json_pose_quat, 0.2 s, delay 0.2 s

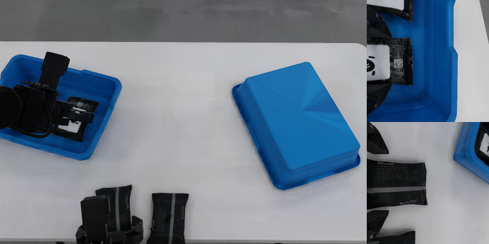R 294 150 18, 57 13 -81, 17 -99 -4, 90. L 572 287 24, 45 -9 -89, -23 -97 -1, 74. Camera 129 -21 845, 46 2 -89, 5 -100 0
{"right": {"position": [0.294, 0.150, 0.018], "rotation": [0.045, -0.948, -0.074, -0.306], "gripper": 0.090}, "left": {"position": [0.572, 0.287, 0.024], "rotation": [0.021, 0.965, -0.116, 0.235], "gripper": 0.074}}

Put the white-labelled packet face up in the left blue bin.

{"right": {"position": [0.299, 0.149, 0.013], "rotation": [0.042, -0.947, -0.076, -0.308]}, "left": {"position": [0.571, 0.285, 0.017], "rotation": [0.022, 0.965, -0.116, 0.235], "gripper": 0.034}}
